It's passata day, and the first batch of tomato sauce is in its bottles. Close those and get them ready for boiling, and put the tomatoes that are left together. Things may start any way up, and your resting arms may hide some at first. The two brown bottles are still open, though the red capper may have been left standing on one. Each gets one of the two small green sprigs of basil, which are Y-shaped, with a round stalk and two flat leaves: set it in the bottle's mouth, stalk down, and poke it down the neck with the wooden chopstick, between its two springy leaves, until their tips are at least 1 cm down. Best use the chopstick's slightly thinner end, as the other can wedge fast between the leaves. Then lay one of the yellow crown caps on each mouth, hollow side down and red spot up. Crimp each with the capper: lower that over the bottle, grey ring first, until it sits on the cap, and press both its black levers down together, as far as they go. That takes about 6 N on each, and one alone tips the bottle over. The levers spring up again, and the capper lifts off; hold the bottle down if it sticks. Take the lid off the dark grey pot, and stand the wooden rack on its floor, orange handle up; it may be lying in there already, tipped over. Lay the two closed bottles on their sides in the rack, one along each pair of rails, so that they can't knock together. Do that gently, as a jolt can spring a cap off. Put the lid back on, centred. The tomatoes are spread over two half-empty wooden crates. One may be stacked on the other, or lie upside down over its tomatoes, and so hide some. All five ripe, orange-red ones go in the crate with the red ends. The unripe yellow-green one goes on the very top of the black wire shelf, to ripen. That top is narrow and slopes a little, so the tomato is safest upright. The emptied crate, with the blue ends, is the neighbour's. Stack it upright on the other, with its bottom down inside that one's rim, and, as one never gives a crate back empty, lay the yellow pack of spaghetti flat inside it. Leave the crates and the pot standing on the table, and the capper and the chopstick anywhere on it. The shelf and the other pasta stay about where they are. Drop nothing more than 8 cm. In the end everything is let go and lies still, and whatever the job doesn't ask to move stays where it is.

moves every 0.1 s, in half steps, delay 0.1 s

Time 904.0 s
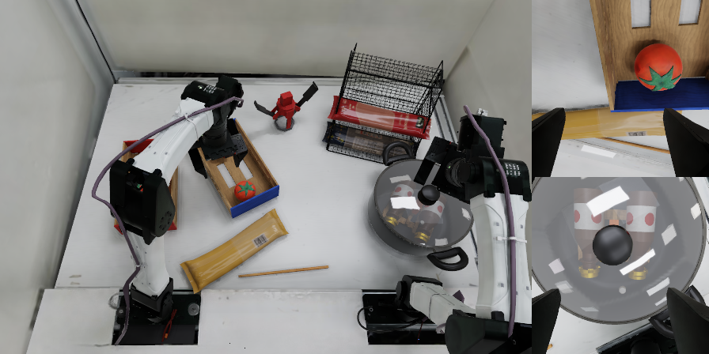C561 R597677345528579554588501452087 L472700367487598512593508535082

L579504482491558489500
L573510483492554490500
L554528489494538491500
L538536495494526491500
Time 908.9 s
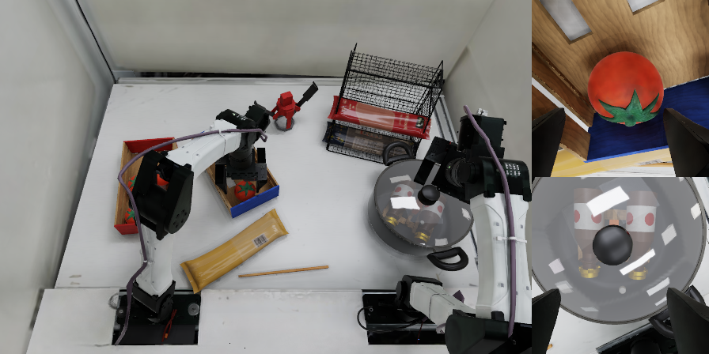C561 R597677345528579554588501452087 L484722364493599509600507502082

L515540510503502492500
L514534508500502493500
L513530506500502493500
L512522504500502493500
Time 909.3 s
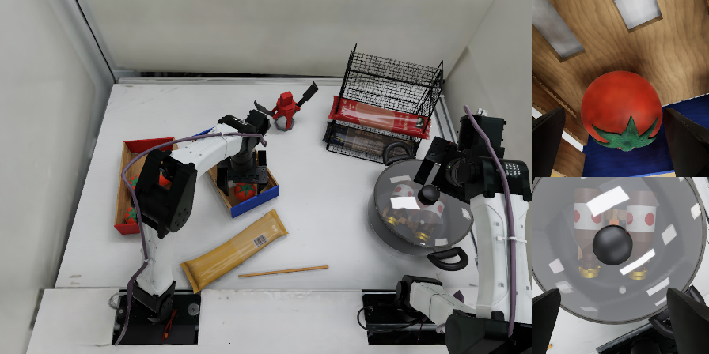C561 R597677345528579554588501452087 L484726365494599510600506502082

L510516502499502494500
L510512500499502494500
L510510500499502494500
L509510501499502494500
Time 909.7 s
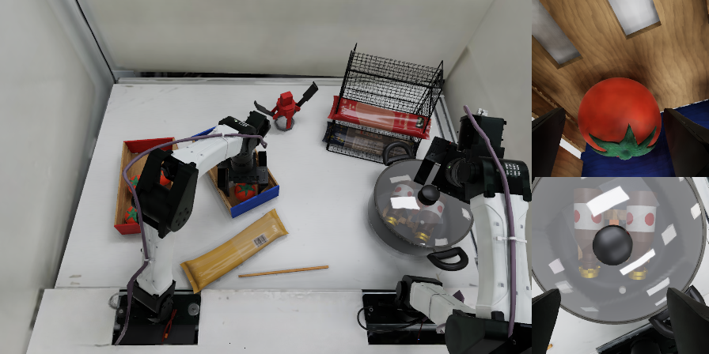C561 R597677345528579554588501452087 L485728365494599510600506502082

L509510501
L510510500499502494495
L510510500499502494495
L508510499499502494490
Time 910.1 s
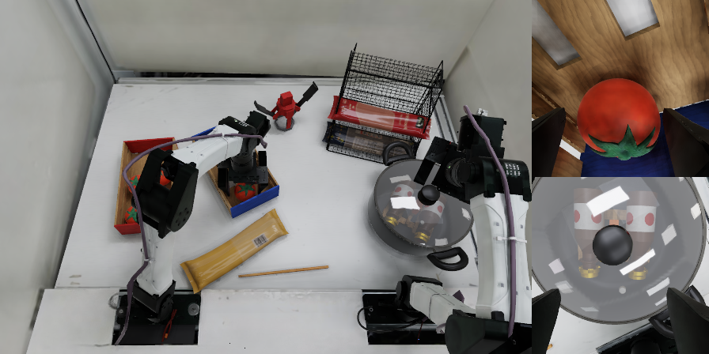C561 R597677345528579554588501452087 L485728365494599511600505502079

L508510499498502496490
L508510499498502496490
L508508499498502496490
L507508500498502496490
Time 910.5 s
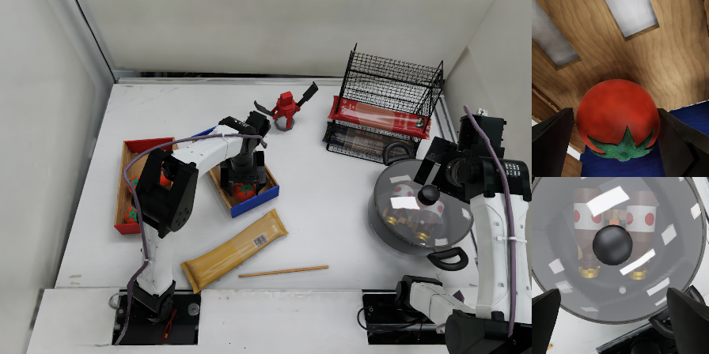C561 R597677345528579554588501452087 L485728365495599511600505502066

L508508499498502496490
L508508499498502496490
L508508499497502493490
L508508499496502495490
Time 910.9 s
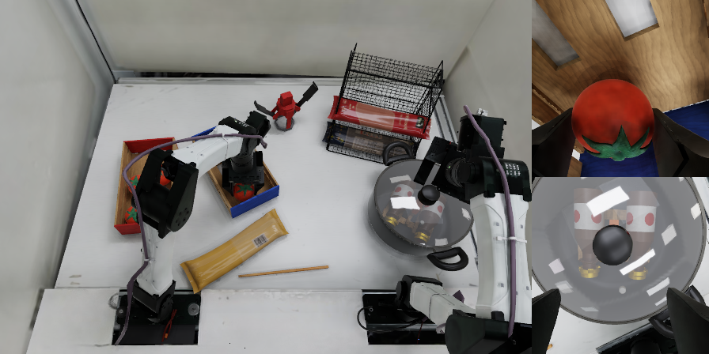C561 R597677345528579554588501452087 L485728365495599511600505502059

L508508499498502496505
L508508499
L508496499
L508482499498502496500
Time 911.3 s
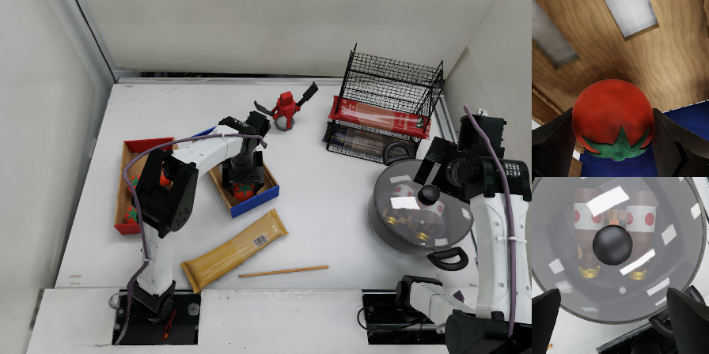C561 R597677345528579554588501452087 L485728365495599511600505502058

L510454497497502493500
L512426496499504494500
L513404499500504493500
L510390497500504493500
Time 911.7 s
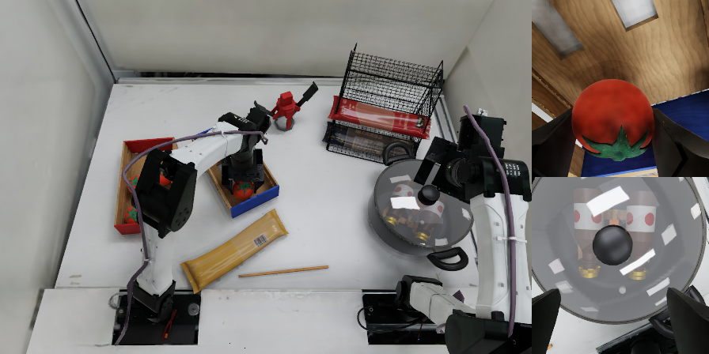C561 R597677345528579554588501452087 L485724366494599510600506502058

L507402490499504494500
L505416486
L501442484
L503460485
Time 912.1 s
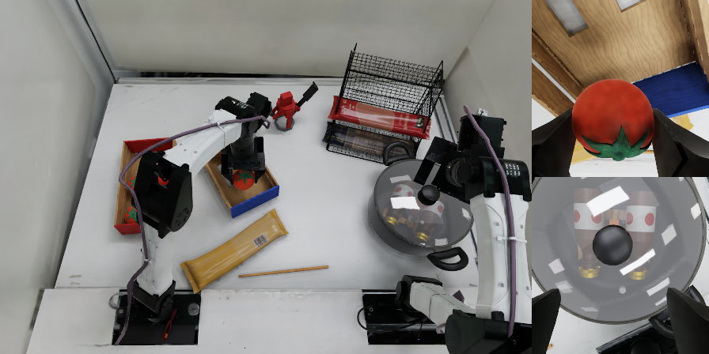C561 R597677345528579554588501452087 L485713367494599510600506502058

L505470489500504493500
L509472494503504492500
L511474498504502491500
L513474499506502492500
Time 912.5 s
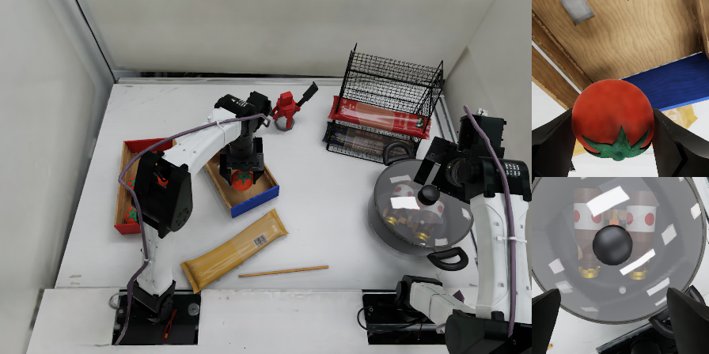C561 R597677345528579554588501452087 L484712365493599508600507502058

L513474499506502492500
L513474499506502492500
L513474499504502491500
L514474498504502491500
L513474499504502491500
L512476501505502493500
L512476501505502493500
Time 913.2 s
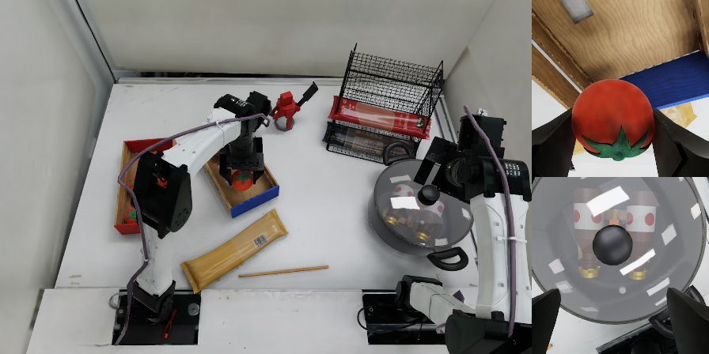C561 R597677345528579554588501452087 L485711365493599508600506502058

L512478501505502493500
L510480500505502493500
L510480500505502493500
L510480500505502493500
L510480500505502493500
L510480500505502493500
L510480500505502493500
L510482500505502493500
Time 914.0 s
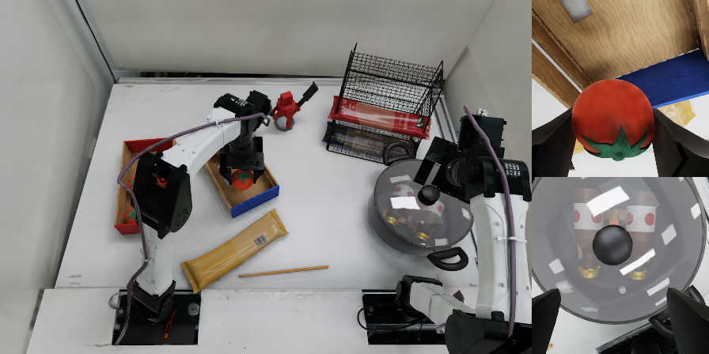C561 R597677345528579554588501452087 L485710365494599508600506502058

L509488501
L505496503
L502500504
L502502504
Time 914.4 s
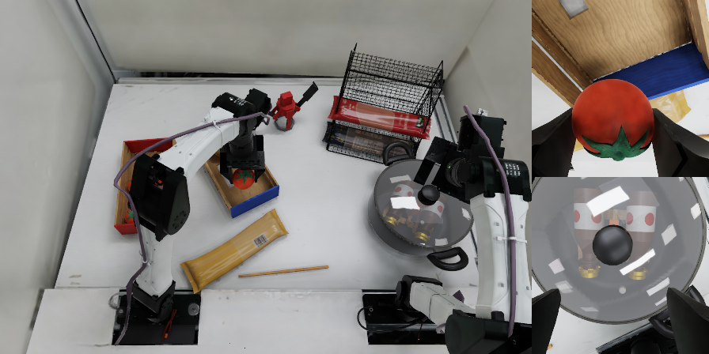C561 R597677345528579554588501452087 L486708364496599510600504501058

L502502504
L485496511
L467490516500496500500
L441478525500494500500
L421470530500492500500
L415466531500492500500
L413466527500492500500
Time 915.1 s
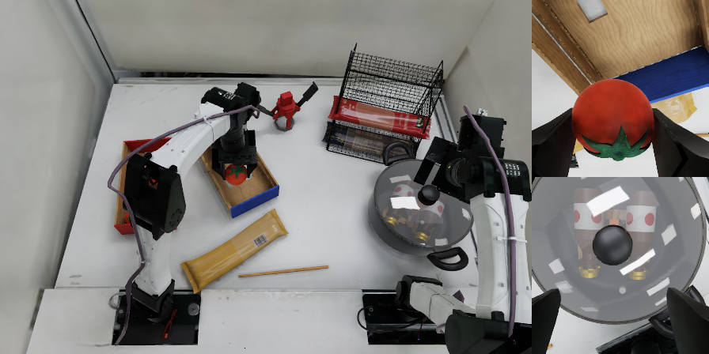C561 R597677345528579554588501452087 L479705367497599510600503504058

L415468524
L416470522499496502500
L412468524497496500500
L411468523497494500500
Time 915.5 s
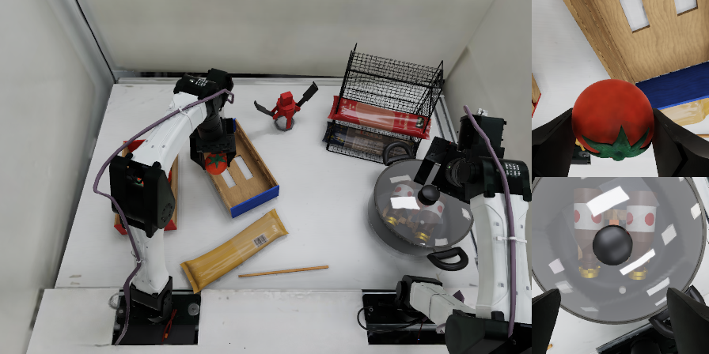C561 R597677345528579554588501452087 L466700372496599511600503509058

L412470521497496500500
L409488522494496501500
L409506522492496501500
L415518521492496501500
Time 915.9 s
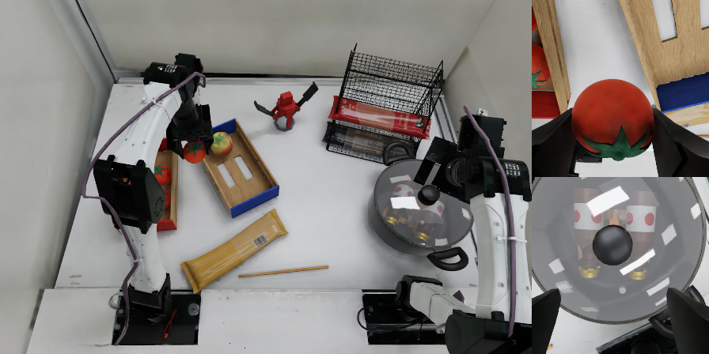C561 R597677345528579554588501452087 L453693376496599514599502514058

L417538525489496502500
L417554528489496502500
L418562530490496500500
L414564535493496500500
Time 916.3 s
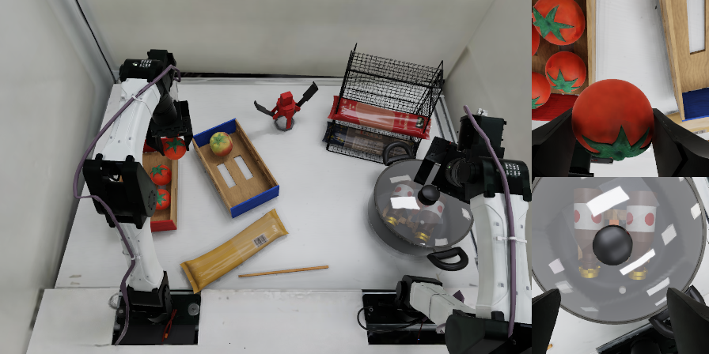C561 R597677345528579554588501452087 L440694379495599512598503518058

L414566540496496499500
L415570541496496499500
L421570540496496499500
L429562538498496499500
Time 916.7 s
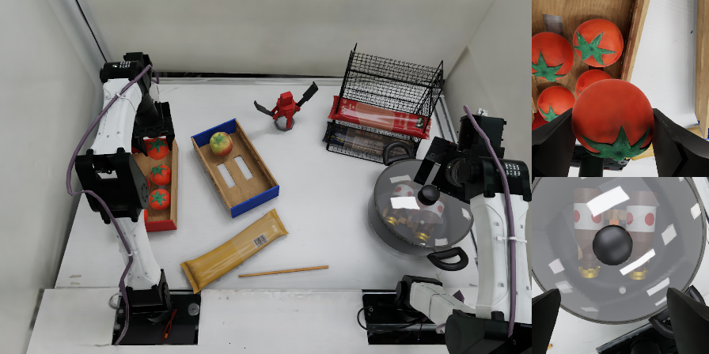C561 R597677345528579554588501452087 L429698381494599510598504522058

L439552535
L448544532500498500500
L458542529
L468540524
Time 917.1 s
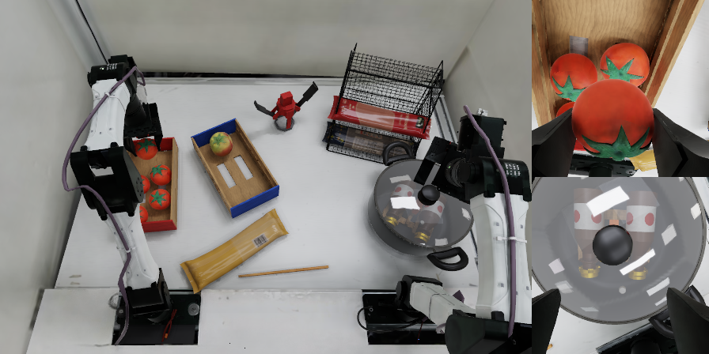C561 R597677345528579554588501452087 L419703385493599510597504525058

L472540519
L471538517497498498500
L470538518
L469538517
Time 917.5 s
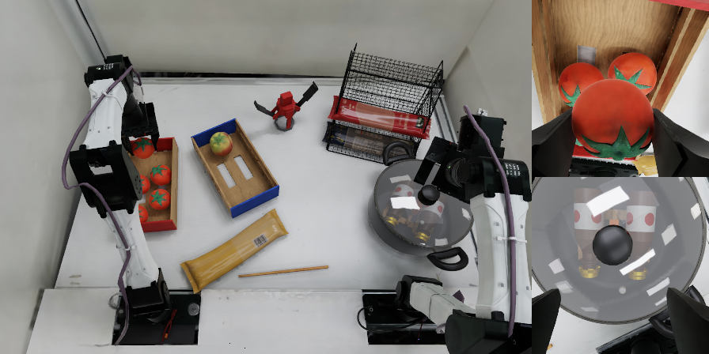C561 R597677345528579554588501452087 L416705386493599510597504525058

L470540518
L474538516
L480536515
L484534513
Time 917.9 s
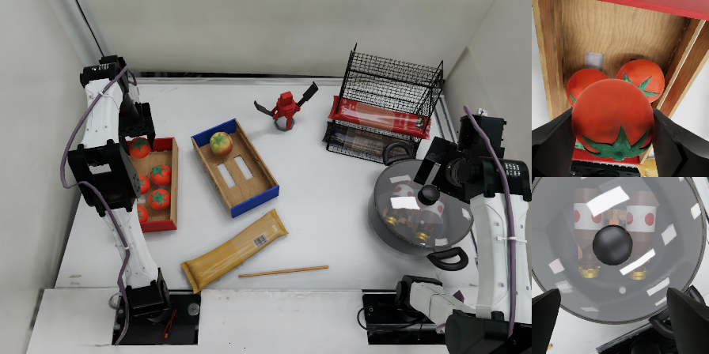C561 R597677345528579554588501452087 L414706387493599510597504525058

L486532512
L488532511
L488532511
L488532511
L488532511
L488532511
L488532511
